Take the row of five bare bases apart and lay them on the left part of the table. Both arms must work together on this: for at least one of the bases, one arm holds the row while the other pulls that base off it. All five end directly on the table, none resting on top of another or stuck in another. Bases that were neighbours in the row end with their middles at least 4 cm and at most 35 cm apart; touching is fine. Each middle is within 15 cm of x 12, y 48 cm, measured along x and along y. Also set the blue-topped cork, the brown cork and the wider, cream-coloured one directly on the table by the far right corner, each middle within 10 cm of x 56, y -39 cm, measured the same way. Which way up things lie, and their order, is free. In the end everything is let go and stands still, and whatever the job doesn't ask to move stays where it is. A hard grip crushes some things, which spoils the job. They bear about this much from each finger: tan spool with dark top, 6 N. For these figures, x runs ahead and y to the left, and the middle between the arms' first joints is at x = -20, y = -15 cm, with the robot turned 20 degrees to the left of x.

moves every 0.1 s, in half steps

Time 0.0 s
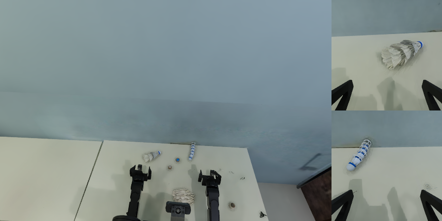C548 R577796374508535593600500492099e576797254 L460799384507537593600504491099e441796265

R491500511494502501460
R484500521490504501460 L502502498
R455488556482506504461
R437486580472508504482
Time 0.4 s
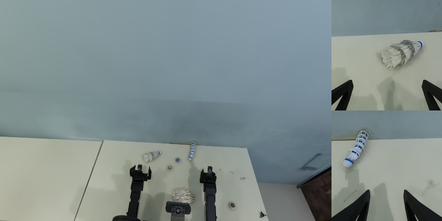C548 R573798379513549586599499486047e572797264 L460799384507537593600504491099e441796265

R417478602473508508500
R415484604467508509500e456476656
R416500600465508509500e469464649
R424508595466506505500
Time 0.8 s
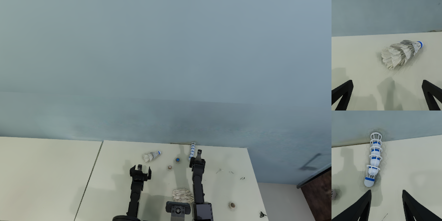C548 R558795398515569571598500478045e563793292 L460799384507537593600504491099e441796265

R442536567472504506500
R454556546482502504500
R483560516488502501500e520488524
R496552502492502499500e535494513
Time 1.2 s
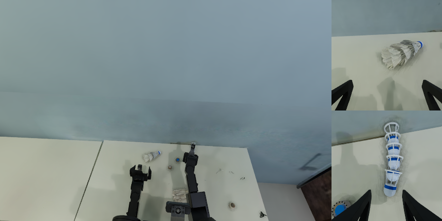C548 R549803406513577562597503476045e558788303 L460799384507537593600504491099e441796265

R510518503497498492500
R506502503
R501494506
R503494506
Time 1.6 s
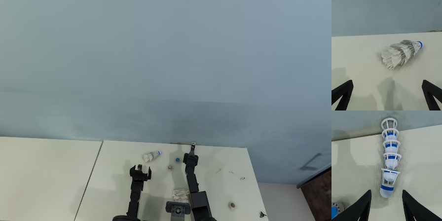C548 R550805406515577562597500476045e561788304 L460799384507537593600504491099e441796265

R503496506
R502498504
hold
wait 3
R500512502500506500500
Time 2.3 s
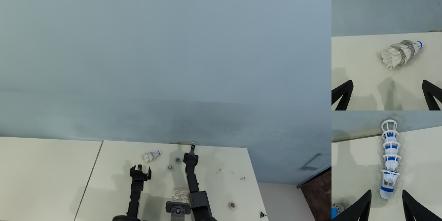C548 R551805407515577562597500476045e561788304 L460799384507537593600504491099e441796265

R502524504500512500500
R498542504498516500500
R493548507498520502500e487492517
R492542505496516502500e500490518
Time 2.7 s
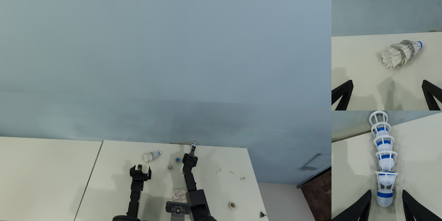C548 R551812408522577560593502464045e559787306 L460799384507537593600504491099e441796265

R494528505498506496500
R502512502
R498508498
R498500498498502502468 L502486500500502502500
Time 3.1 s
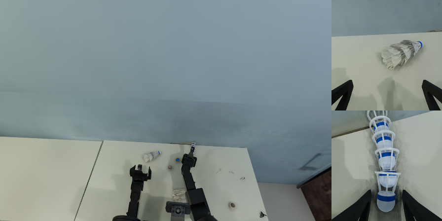C548 R552814408525577559592499462039e560786307 L460799384507537592600504491099e439796265

R496500498498502502468 L504470502498506502500
R491498487500498502481e520502496 L517452509497528512463
R486498473500496500492e527508486 L524436518498548524463
R484496455502492496492 L520440526501558536477
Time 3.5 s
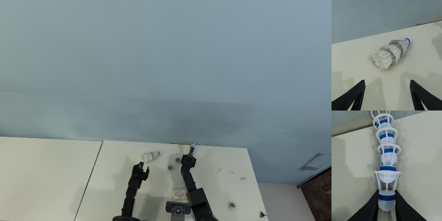C548 R550813406523577560593500463022e563786307 L464794385524545586594513468062e429792272

R479500440502492500492 L534458525503566538500
R475472440500492500490 L538478523503568538500
R482436453500492498490e531506485 L528494526503564540500
R468408477508470497490e556494501 L525498528507560539500
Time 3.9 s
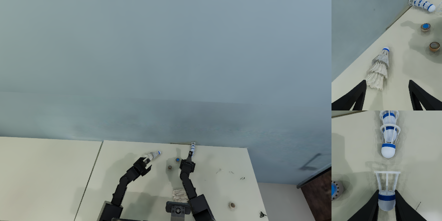C548 R545808395519579558596499471022e567789301 L473787388550551570560537429061e410780291

R457402486509446493490 L526496526511560535500
R453426488509432493490 L526496526517558533500
R449448492512426495490 L523498528521556532500
R455466490511426491490 L526498526522556526500
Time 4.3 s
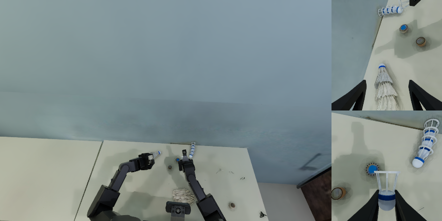C548 R534798393489576564598496521022e582785302 L481784392567554551514559420061e404767308

R455470492511426491490 L526494526526554522500
R453470492511426491490 L526496524528554518500
R455470494511426493490 L528496520529554513500
R457478496509430493490 L535502515527546508500
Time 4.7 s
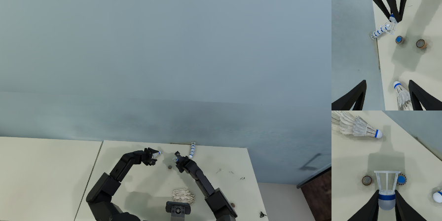C548 R522791390456572554570489571022e595777309 L489781396580550534478576439061e403756322

R466488499509436493490 L543512506523540506500
R474494498506448495490 L554524493512524505500
R482500502503460494490 L561526485502510502500
R488504501502474496490 L559518481500508498500
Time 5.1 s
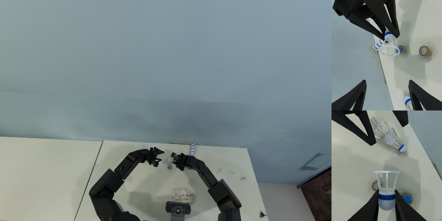C548 R515789389440570538538483591022e599768317 L499783395584548526469581450061e407753327

R494504503500486498490 L541516484
R498506498500494498490 L517510492
R502506500 L511508493
L507508493
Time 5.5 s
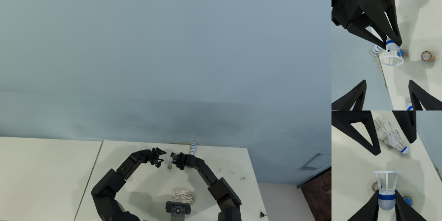C548 R514789389439571536534483592022e599766319 L501783395584548525468581451061e408754328

L507508493
L505506493
L504504496
L502504498
